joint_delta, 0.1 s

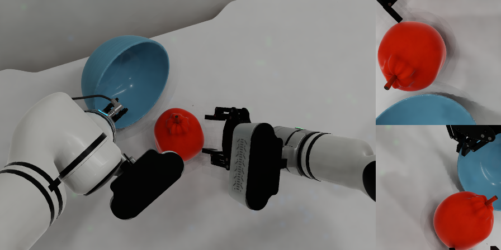R joints 65 97 -21 70 -27 -37 -76, 448 -81 42, 62 36 -70, 78 -40 49, 46. L joints -73 -108 161 39 -60 -34 92, 519 70 65, 51 -10 -85, -29 91 -29, 6. Camera 134 84 801, 41 -16 -90, -37 -93 0

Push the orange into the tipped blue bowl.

R473498530514509488536499 L500500500500500500500494
